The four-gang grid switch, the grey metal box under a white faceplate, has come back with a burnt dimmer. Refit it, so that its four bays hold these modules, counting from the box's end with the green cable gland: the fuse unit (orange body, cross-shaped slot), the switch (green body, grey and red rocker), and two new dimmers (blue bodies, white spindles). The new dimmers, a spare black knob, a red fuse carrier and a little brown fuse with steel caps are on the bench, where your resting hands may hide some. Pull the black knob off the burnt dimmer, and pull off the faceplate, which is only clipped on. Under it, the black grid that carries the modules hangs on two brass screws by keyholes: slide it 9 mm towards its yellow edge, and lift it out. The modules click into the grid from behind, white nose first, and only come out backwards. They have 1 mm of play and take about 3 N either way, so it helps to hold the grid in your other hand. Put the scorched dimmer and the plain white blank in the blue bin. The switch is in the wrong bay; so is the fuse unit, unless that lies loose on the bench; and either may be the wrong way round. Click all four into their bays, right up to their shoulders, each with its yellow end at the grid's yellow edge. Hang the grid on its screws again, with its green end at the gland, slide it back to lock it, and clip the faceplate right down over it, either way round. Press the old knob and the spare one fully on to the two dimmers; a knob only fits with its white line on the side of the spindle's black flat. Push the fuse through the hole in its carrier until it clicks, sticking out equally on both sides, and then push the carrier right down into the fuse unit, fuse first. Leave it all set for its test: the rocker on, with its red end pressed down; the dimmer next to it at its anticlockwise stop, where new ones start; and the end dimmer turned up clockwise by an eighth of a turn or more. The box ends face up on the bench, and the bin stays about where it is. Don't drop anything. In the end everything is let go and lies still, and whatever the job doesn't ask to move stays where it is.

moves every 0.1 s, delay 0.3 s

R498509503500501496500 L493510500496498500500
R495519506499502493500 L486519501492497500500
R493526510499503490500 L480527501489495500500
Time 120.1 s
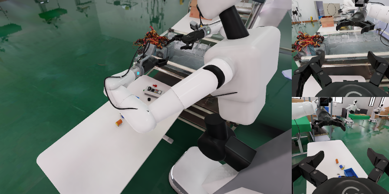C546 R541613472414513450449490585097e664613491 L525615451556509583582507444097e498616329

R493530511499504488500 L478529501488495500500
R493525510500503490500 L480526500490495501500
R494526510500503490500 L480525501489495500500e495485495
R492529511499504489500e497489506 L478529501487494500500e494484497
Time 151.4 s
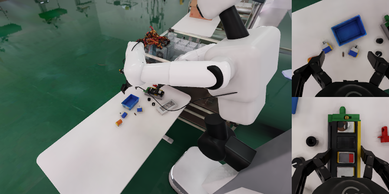C546 R519742500459589518540500592064e612629481 L468696451483595525584501554097e490595375

R498498500
R498498500
R498498500
R498498500
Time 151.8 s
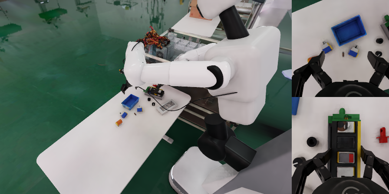C546 R518741500459589519540499592064e612628482 L468696451483595525584501554097e490595375

R498499500
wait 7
R500490500 L500500500500500500464
R500481500 L500500500500500500464
R501476502 L500500500500500500475
R503477503 L500500500500500500493
R501484499497502502490 L499500501502505501500
R499490495493503504490 L498500501505510501500
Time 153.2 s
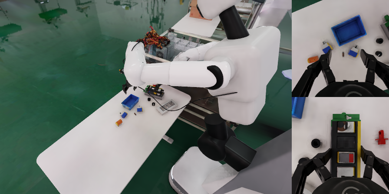C546 R517736500459589518540500592064e613626483 L468696451483595525584501554065e489595374

R499492491489505505490 L498502499507514501500
R497490489487506506490 L498502499508515502500
R495489488486506507490 L499501500509515502500
R495490488485507506490 L500501500509515503500
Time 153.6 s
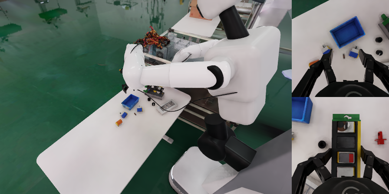C546 R516729498456589513542508590064e616624487 L468696452485594531590500544062e488596369

R496490487485508505490 L499501499510514504500
R494488485484507505490 L501501500510515505500
R493488484484507504490 L501501499510514506500
R493488485483508504490 L502500499510513506500
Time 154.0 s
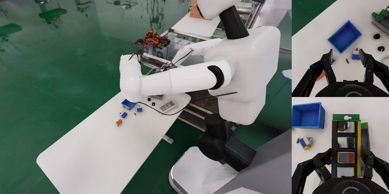C546 R513723491447585498549533581064e621623489 L468697452490587548598501518062e488601352

R493487481483507504490 L502501498510512507500
R494488481482508503490 L502500499511511507500
R493487480483507502490 L505501498511511508500
R492487479482507502490 L503501497511510509500
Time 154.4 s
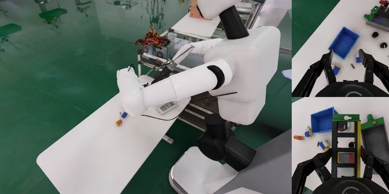C546 R509718484441580485552551568064e623623489 L468697452493580560600510499062e490604340

R491485476482507502490 L505501497511510510500
R491485476481507501490 L505501497511508509500
R491484475481506501490 L506502496510507510500
R491484475481506501490 L507503496510507510500
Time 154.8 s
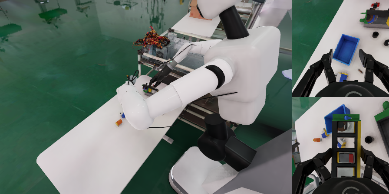C546 R506712477436572473556567548064e623625488 L470697452495568573595526482062e495609328

R491483474481506501490 L509504496511507511500
R491482474481505501490 L512504497511506510500
R491481474482505500490 L515505496510505510500
R492482476483505500490 L514503497510504510500
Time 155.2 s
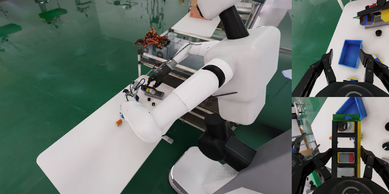C546 R502706468432563462559578523064e620626486 L472697450494555583584548475062e504618320

R495488483489502501490 L510503498507502505500
R497491487491502500490 L509503499505502504500
R497489486490502499490e499499501 L507501499505502507500
R497488486491502500490e499499501 L509504498505502505500
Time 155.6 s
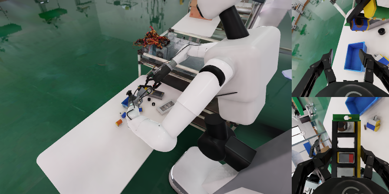C546 R498699460429552454559581500064e618628484 L476699449493543590572565475062e517631317

R498492489493501500490 L508503499504502504500
R499495493495501500490 L505500500503501503500
R499495492495501500490 L506500502503500502500
R498492491495501500490 L507501503503500502500
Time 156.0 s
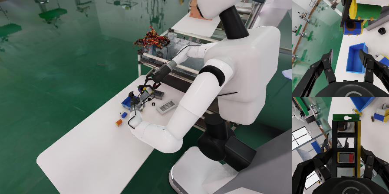C546 R497695456427547450559580489064e617628484 L479700448492536593564573477062e523637319

R499493491495500500490 L509502504502501502500
R499494492495500500490 L508501504502501503500
R499495494496500500490 L505500503502500502500
R499495495 L504502501
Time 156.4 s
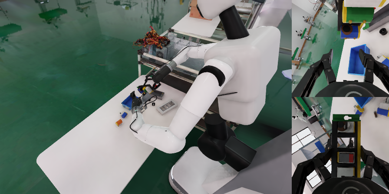C546 R496694454426544449559579483064e617629483 L481700448492532594560577479062e527640320

R499497497
R500497497
R500497497
R500497497
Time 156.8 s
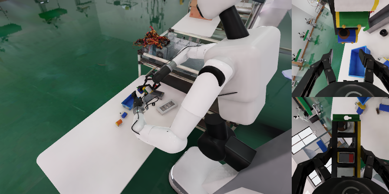C546 R496693453426543448559578480064e616629482 L483700449491530595558579480062e529642321

hold
hold
hold
hold
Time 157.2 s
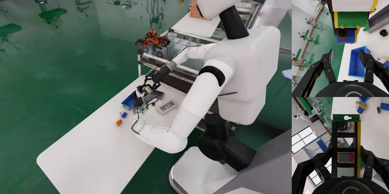C546 R496692452426542447559578480064e616629482 L483700449491530595559579481062e529642322

L503500505501500500500
L506500511502500500500
L507499513
L505497511
L504497509
L505498508
L504499507
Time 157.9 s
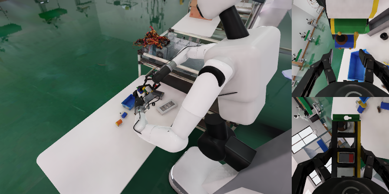C546 R496692452426542447559578480064e616629482 L485700453491528595559579482062e530644323

L504499507
L504499507
L505498507
L503498504500500500470
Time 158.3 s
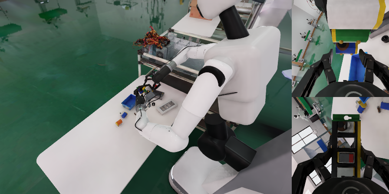C546 R496692452426542447559578480064e616629482 L486699456491528595559579482062e531644323

L502500502500500500470
L501501500500500500480
L500501500500500500485
L500501500500500500485
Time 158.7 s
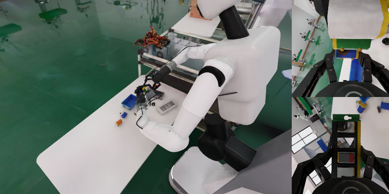C546 R496692452426542447559578480064e616629482 L488699457491528596559579482048e531645324

L500500500500500500485
hold
hold
hold
